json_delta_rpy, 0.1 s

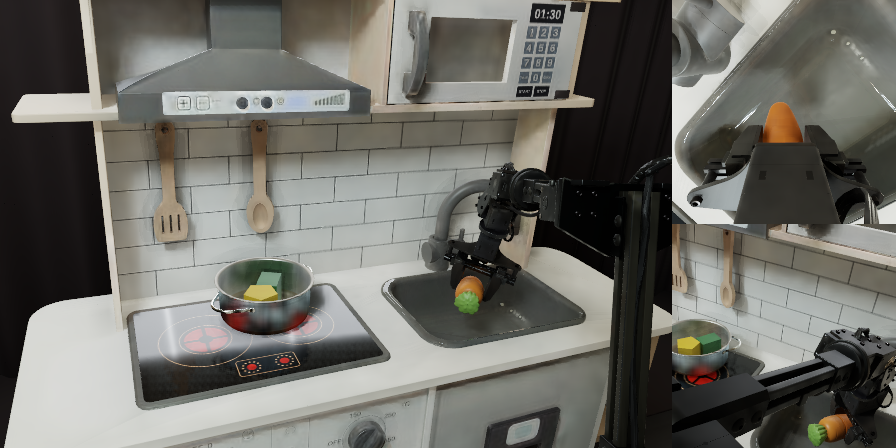R 372 -150 19, 23 2 -97, -73 -66 -18, 35. Camera -188 336 384, 84 -40 -37, -42 -91 4

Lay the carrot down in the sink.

{"arm": {"position": {"x": -1.1, "y": -2.5, "z": -9.3}, "rotation": {"roll": 0.1, "pitch": 0.1, "yaw": 0.1}, "grip": 0.38}}
